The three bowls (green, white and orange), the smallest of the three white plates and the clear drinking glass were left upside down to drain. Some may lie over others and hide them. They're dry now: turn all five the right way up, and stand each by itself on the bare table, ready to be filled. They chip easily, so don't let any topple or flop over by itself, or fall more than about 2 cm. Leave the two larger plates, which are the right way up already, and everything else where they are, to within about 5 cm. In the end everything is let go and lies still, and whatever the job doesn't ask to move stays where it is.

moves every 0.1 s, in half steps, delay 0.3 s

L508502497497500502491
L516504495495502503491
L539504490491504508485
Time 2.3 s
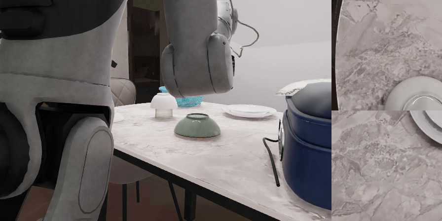C511 R548511484516559579598502480121e517503364 L438506525540560570587500451121e385499414

L553510486486506511490
L580510481481510514485
L590514477476510518490
L603510476474512519485
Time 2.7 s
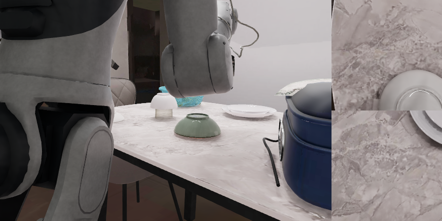C511 R548511484516559579598502480121e517503364 L442508523537566565586501449107e388500418

L603512476475512520490
L605512475475512520485
L582520480473514533490e433322770
L575520488474512537485e529330701
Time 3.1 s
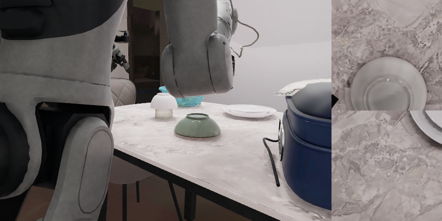C511 R548511484516559579598502480121e517503364 L461512517533581549583500444090e397496435

L576520497477510535490e593366623
L586512494479510527491
L591514483477510524495
L574526482478510521500
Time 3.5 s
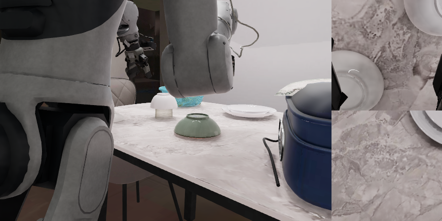C511 R548511484516559579598502480121e517503364 L480517509522594526577500436073e392473473

L559532489481508519500
L535538492483504515500
L520534495486504511500e563470487
L507526500491502508500e537472496
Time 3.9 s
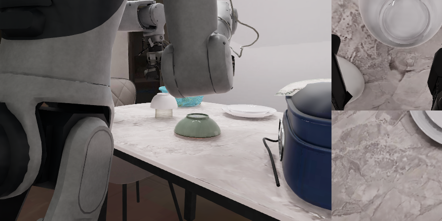C511 R548511484516559579598502480121e517503364 L497521506508599509572501430067e415460479

L501516509499502506500
L500508504
hold
hold
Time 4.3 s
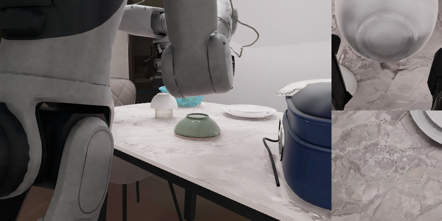C511 R548511484516559579598502480121e517503364 L500528505501600500570499428067e427455476

hold
L499506498
L498512497
L498512497
L498512497
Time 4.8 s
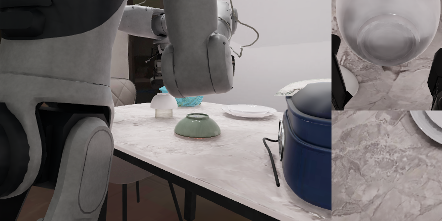C511 R548511484516559579598502480121e517503364 L500529505500600500569500428067e428455476

L498514497e499488506
L498514497e500484507
L493510507
L494510506
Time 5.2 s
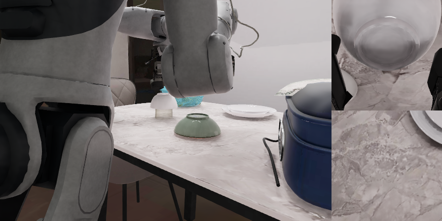C511 R548511484516559579598502480121e517503364 L501531504501600499569499428067e428456476

L497510502
L498512501
L500512500e504490502
L501510497e504488502
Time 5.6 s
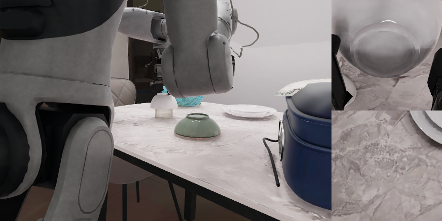C511 R548511484516559579598502480121e517503364 L500533504500600500569500428067e428454477

L500500500500500500500
L500500500
hold
hold
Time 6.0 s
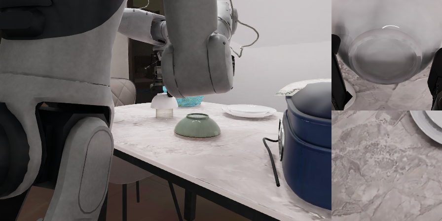C511 R548511484516559579598502480121e517503364 L500535504501600499569499428067e428453477

L498496501
L497492499
L497494499501500502461
L499496498501500502461
L499498498500500500472
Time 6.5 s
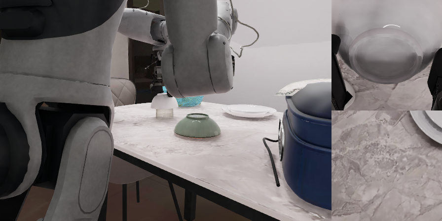C511 R548511484516559579598502480121e517503364 L500535504501600499569499428067e428453477

L496504498500500500479
L497504499500500500479
L497504499500500500479
L497504499
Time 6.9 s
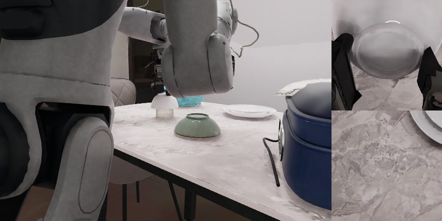C511 R548511484516559579598502480121e517503364 L500533504501600500569499428049e428453477

L497504499
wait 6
L497496499
L497490499
L499470498
L501450502
L503430501496498490490e469458529
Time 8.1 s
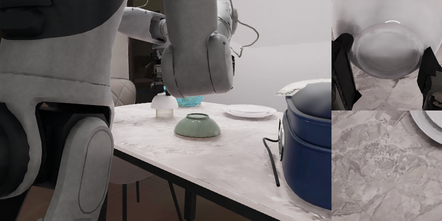C511 R548511484516559579598502480121e517503364 L500533504501600499569499428049e427452478

L499420498491498482490e447458536
R491498496500496504483 L487426498489496471490
R482494494501492506483 L485434491483494461490
R464486487504484514473 L476452480476492454490
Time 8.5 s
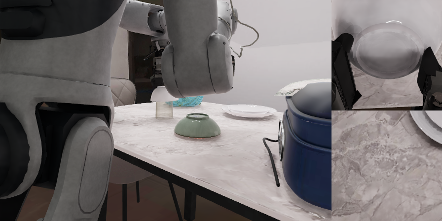C511 R548511484516559579598502480121e517503364 L499524502505600496570494429049e422449481

R447482479504476521482 L472464475472492447490
R430474471505468527473 L466478472471492445490
R416470467507460534482 L466482472472490447490e382554465
R410468464509458537473 L466484472470490448490e396552454
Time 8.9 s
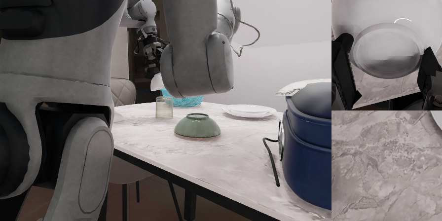C511 R542509483502558582599511490094e517503362 L496512499534593483567464435049e401451485

R408466463509458537482 L464486473470492448490
R407470461506456536476e542488474 L464486473470490448490
R408470463506456536485e555484475 L464486473470490448490
R411480471506458532491 L464486473472490447490
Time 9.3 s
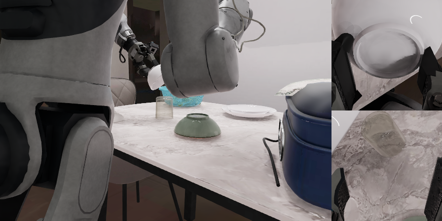C511 R522501476463548580591535521062e518502359 L490508493567567468548428450049e378462478

R414484478506462532500 L464490476471490450490
R428488491505470527500e535494511 L468492480474492458490
R442492498504476521500e542492511 L473494484478492464490e490538454
R463504502501482509500 L484492489485494476490e497530464
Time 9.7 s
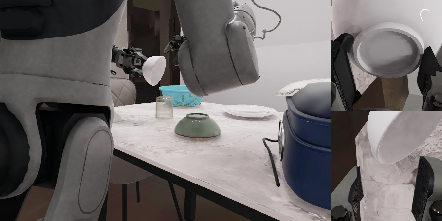C511 R502495469430529565568555549042e525501357 L484504487588528463517406469049e365471466

R478504509500490504500 L490494492489496483490
R490500506 L498490497496498490490
R497500502e511496498 L501496497
Re510496496 L501492502
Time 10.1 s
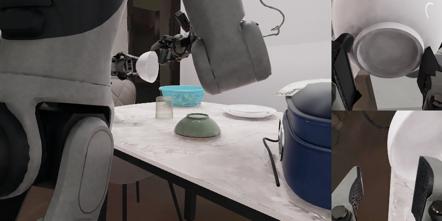C511 R492493469418518554552561559042e530500359 L479504484594503465496401483049e363477458

L501492502
L501494502
L501494502
L501496502
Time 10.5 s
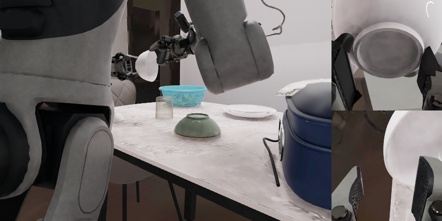C511 R491493469417517553551562560042e531500360 L479503484594500465494401484049e363478457

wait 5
R494502501
R489504505
R477506512501500502489
R468510517500500504489
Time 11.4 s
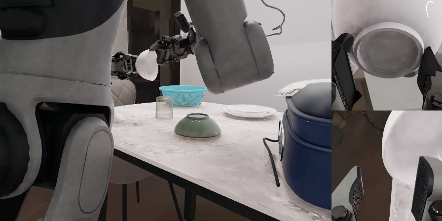C511 R491493469417517553551562560042e531500360 L479503484594500465494401484049e363478457

R466508517500500504490e491506512
R468506517501500502495e493504511
R480504513
R489500509
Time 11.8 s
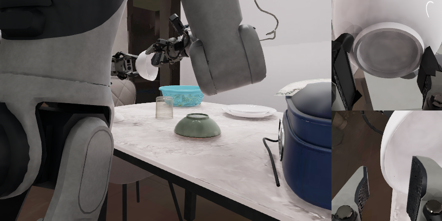C511 R486495472417516553550562560031e529501362 L479503484594500465494401484049e363478457

R496500505500502500472
R498500501500500500472
R498500501500500500485
R500500500500500500488 L499500498502502499481
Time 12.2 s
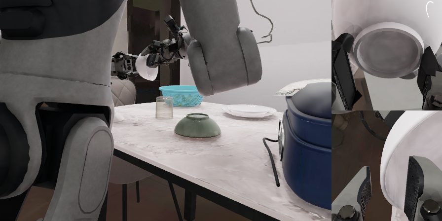C511 R482496474416516552550562561022e528501364 L479503484594500465494401484049e363478457

R500500500500500500488 L499500498502502499481
R500500500498500501488 L500500500499500498481
hold
hold
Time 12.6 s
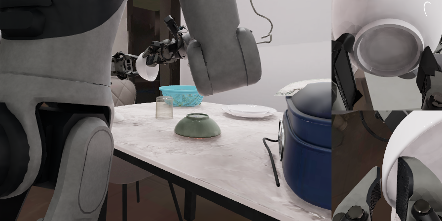C511 R482496474416516553550562561012e528501364 L479503484594500465494401484048e363478457

hold
hold
L500500500500500500523
L500500500500500500523
L500500500500500500518
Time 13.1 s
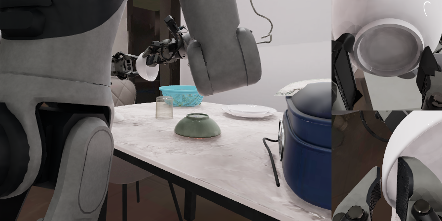C511 R482496474416516553550562560012e528501364 L479503484594499465493401484048e363478457

L499502498501500502505
hold
hold
hold
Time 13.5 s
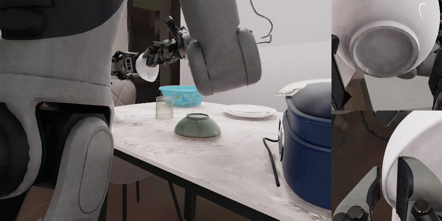C511 R482496474416516552550563560012e528501364 L479502484594499465493402484069e363478457

L492504503
L484502505
R510504501500500496490 L473500510
R522506501499502494490 L465500512
R550514502493502485490 L464502513
